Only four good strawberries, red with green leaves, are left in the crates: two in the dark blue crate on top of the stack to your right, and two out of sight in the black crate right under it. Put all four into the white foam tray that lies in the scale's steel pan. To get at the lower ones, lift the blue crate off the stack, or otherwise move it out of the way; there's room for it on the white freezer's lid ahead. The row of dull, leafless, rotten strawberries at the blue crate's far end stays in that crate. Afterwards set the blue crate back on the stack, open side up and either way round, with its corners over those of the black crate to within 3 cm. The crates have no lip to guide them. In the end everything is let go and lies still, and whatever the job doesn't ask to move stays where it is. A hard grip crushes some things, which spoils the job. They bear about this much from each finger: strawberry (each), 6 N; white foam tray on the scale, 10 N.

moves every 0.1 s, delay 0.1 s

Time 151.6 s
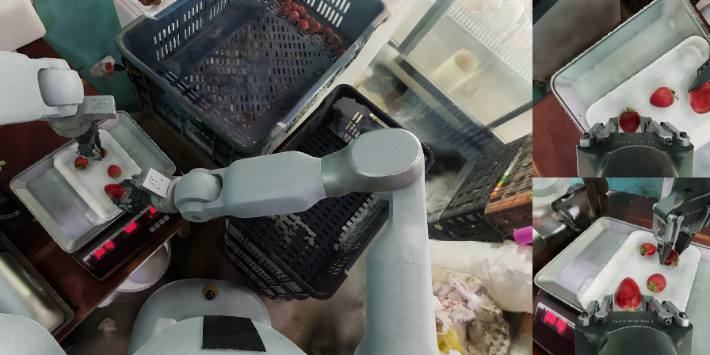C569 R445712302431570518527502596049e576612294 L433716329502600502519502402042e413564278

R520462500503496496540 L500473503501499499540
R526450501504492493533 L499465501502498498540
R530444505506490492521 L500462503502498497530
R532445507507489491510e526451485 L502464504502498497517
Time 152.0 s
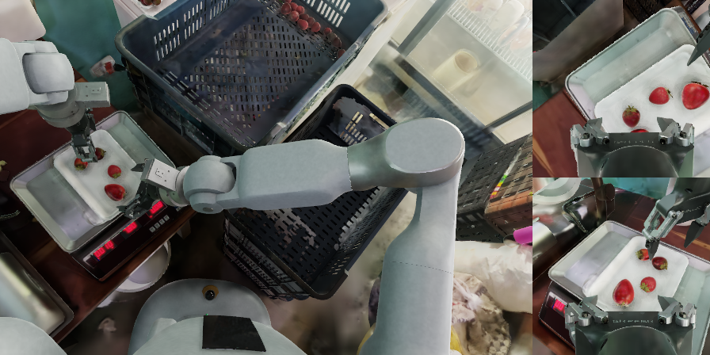C569 R455695302436576515517495598099e583597291 L433703331504600505521504402097e411558272

R534447509508488491500e524450481 L503465508503497496506
R533447511507488492500 L504465509503497495500e485490478
R535449513508488490500 L504465511504497495500e485493479
R535449515508489490500 L505465514504497496500
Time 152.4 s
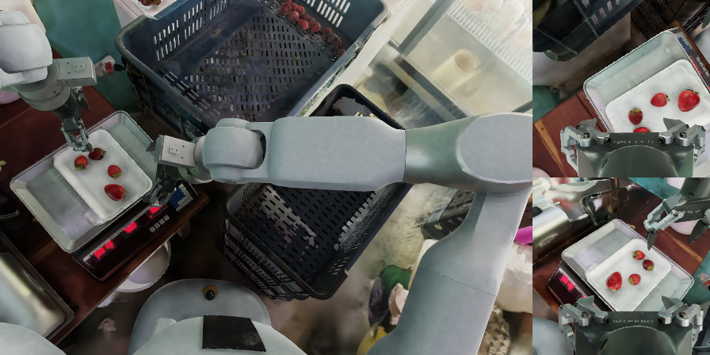C569 R469675305445582512497484599101e591576283 L435689335510599510525508403101e408553264

R534448517508489491500e504444466 L506465515504498496500
R534448520509489491500e501447464 L506466517504498496500
R537450524509489489500 L507466518503498497500
R536452525507489489500 L507466518503498497500
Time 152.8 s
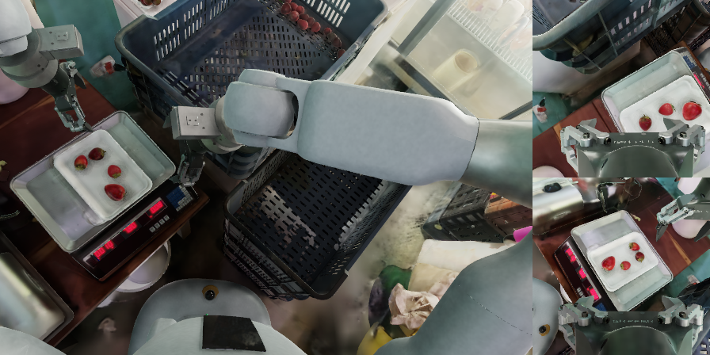C569 R483656311455589511475476594101e593558271 L437675341516598515528510405101e407549258

R538457531507490490500 L509461521503498498500
R541462534507490489500 L510457522502498500500
R537474531505493491500 L511460523
R529483527504496493500 L510466521501498501500
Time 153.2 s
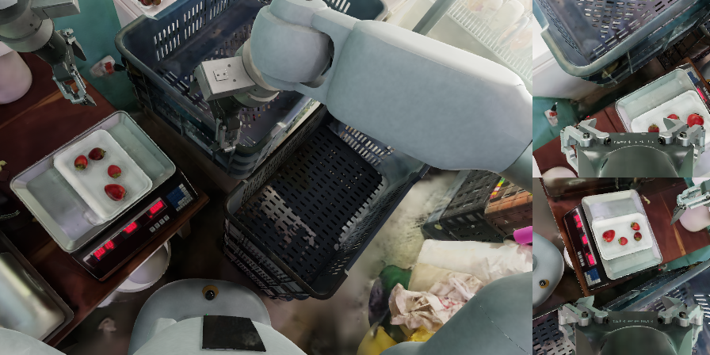C569 R498641323466593513457472586101e592549264 L442659350517597518530513406101e410546258

R516493514502498496500e504504502 L505481512
R516494514502498496500e505506504 L507482513
R522496516501497495500 L510478516500498501500
R516495514501499497500 L509482514
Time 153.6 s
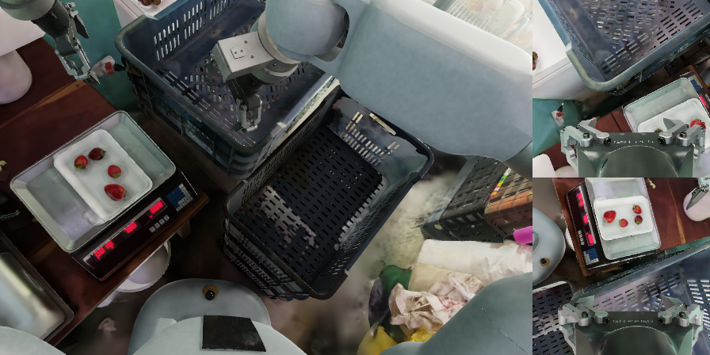C569 R507639330473595514451474583101e593549264 L445650355516597519533513406101e416544260

R518498515501499497500 L508486514500498500500
R525500518502497495500 L511487516499497499500e522498512
R530501522502498494500e505508506 L514485521501497499500e524497512
R529501521501498494500e505510507 L510488520501497500500
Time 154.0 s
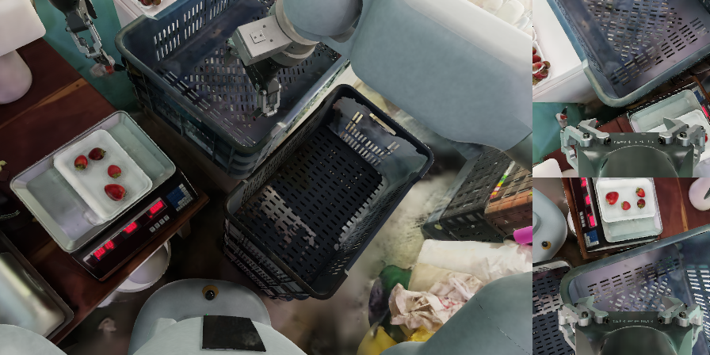C569 R516639338480597516446475580101e593550265 L450644362517597520536513408101e422544264

R527501521501498495500 L509493518500496499500
R529501522502498495500 L512494518501496498500
R530504521502498494500 L512496519501496497500
R530505520501498494500 L513498519501495496500
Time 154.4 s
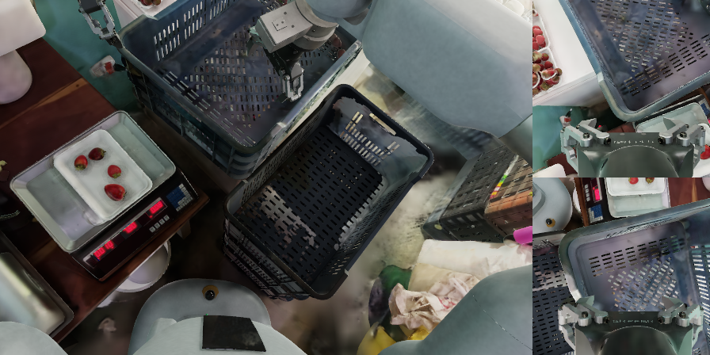C569 R528640347487597518441478578101e593553267 L454642370519596521542512410101e427545269

R529505520501498494500 L513500519502495496500e515503510
R530505521502499494500 L513500519502495496500e516502509
R530505520502499495500 L510503518502495497500
R530505519501498495500e503509507 L509504519502494496500
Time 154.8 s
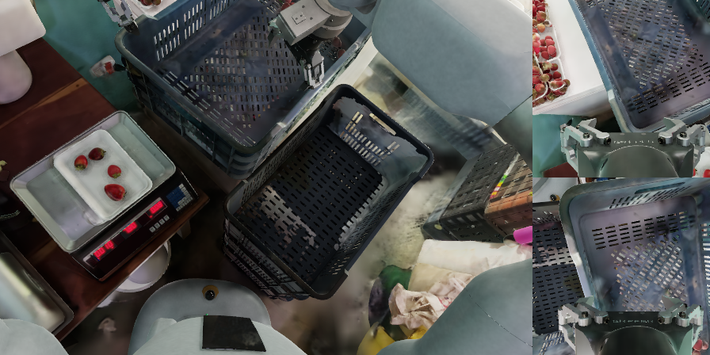C569 R539642355495598521436481575101e592555269 L460643378523594526549512414101e431547273

R530506519501498494500 L513505517502495495500
R529506520502499495500 L512505518502495495500
R530506520502499495500 L512506517502494495500e509506508
R529507520501498494500 L512506518502494495500e510505508
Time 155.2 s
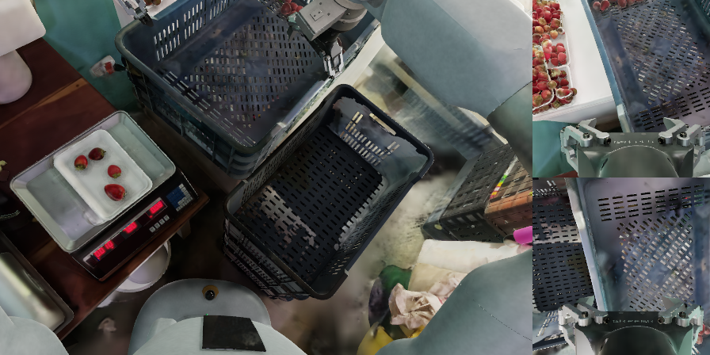C569 R551645364502597523432485572101e592558272 L465645386529591531557510419101e431551277

R529507520501498494500 L510508517502495496500
R529507520502499494500 L510508517502494495500
R530507520502499495500 L512508516502494495500
R529507519501498495500 L512508516503494495500
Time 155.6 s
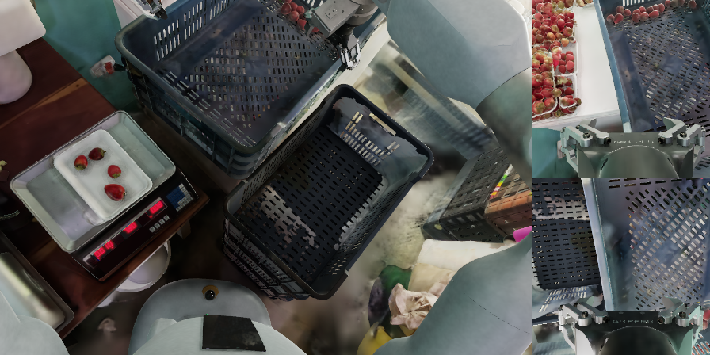C569 R563647372510596526429489569101e591561275 L470648393532587537564509424101e433554281

R530507519502498494500 L512509516502494494500
R530507520502498494500 L512511514502494494500e506507507
R529508519501498494500e502515509 L511511515502494494500e507507507
R528508518502499494500e503516509 L510511513502495496500
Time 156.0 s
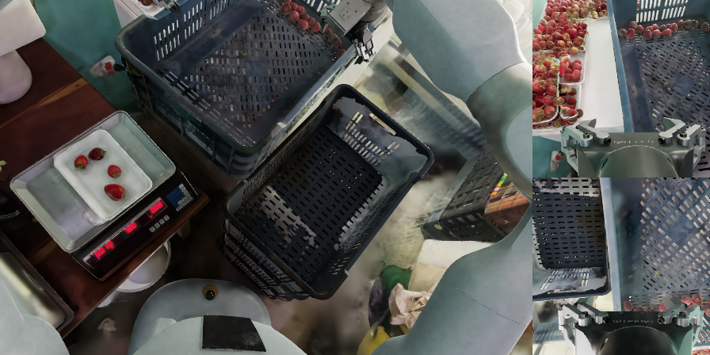C569 R575650381519594529425494566101e591565278 L475651401536582544572505431101e433558283

R515506511 L506508509501497498500
R513504509501499498500 L506505506501498497500
R515503510501498497500 L506505508502497497500
R515505509501499497500 L505507506501497497500
